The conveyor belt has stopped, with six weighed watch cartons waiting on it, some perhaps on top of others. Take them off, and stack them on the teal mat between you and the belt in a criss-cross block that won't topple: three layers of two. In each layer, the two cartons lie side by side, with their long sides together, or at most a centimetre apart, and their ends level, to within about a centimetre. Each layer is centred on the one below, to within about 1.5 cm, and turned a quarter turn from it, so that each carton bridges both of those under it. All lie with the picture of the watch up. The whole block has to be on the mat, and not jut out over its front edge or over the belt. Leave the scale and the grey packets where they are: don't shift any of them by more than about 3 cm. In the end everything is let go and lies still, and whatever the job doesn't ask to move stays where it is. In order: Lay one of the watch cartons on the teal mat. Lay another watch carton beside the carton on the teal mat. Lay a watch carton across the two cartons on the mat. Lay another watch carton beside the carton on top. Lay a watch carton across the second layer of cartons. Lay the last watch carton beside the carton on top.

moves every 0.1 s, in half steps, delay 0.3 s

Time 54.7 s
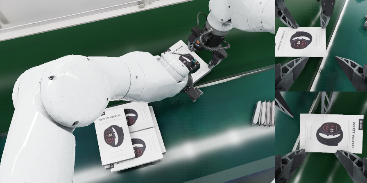C566 R560691369489599490438501579079e578581312 L546692346542585533562500422079e472584287

R475500493499498506500 L519484508503500495500
R477500491499498506500 L519484508503500495500
R470492477496502507500 L511476494503504497500
R463484464496504507500 L502466482503506497500
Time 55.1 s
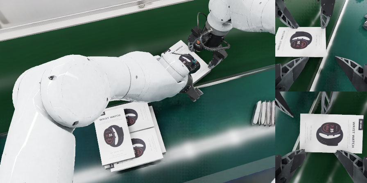C566 R560691369489599490438501578079e578580312 L546692345542585533562500422079e472583287

R454474445496506507500 L491456465500510498500
R449468434496508507500 L485452454500512500500
R440462416496512509500 L474448437498516502500
R435460402496514511500 L466446427498518502500
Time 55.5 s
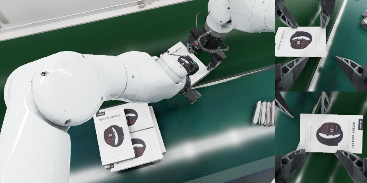C566 R557689364488599490441501581079e580575310 L542689341541586531560500420079e469578286

R431464391496514511500 L462452418498518502500e442440475
R428468387496514511500 L459458414498518502500e441448471
R426476384496514511500 L460466410497520503500
R426480384495514513500e541482472 L458474409499520504500
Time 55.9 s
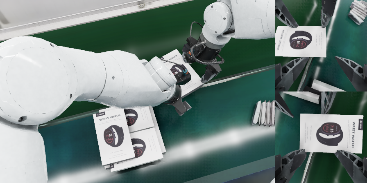C566 R548683347485598490451501587079e586564304 L531683326539589523551500414079e461566282

R425486382495514513500e539494478 L458482409497520503500
R420488383497514514500 L455486411497520503500
R423488390498512512500 L460488418497520503500e459476471
R428488395496512511500 L466490421499518504500e461482473
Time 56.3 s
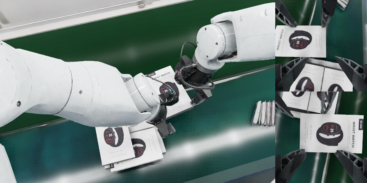C566 R538681326480598491462501593079e591559299 L518680307535592515540500408079e451557276

R435490411497508514500 L475492435500514502500
R439494422497506514500e513524507 L481496445500514500500
R452500447498504512500e506526511 L494502468501510496500
R462508465498500510500 L508510483501504494500
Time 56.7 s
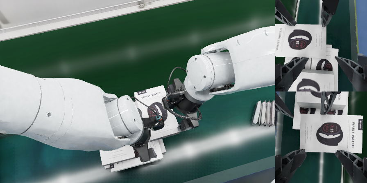C566 R529681307477597493473500596079e594560299 L507680290530595509529500404079e445553271

R471502482498498508500 L518504500504502493500
R474494486498496508500 L522496503502504492500
R475488491498498508500 L523490507504502493500
R475488491498498508500 L525490509504502493500
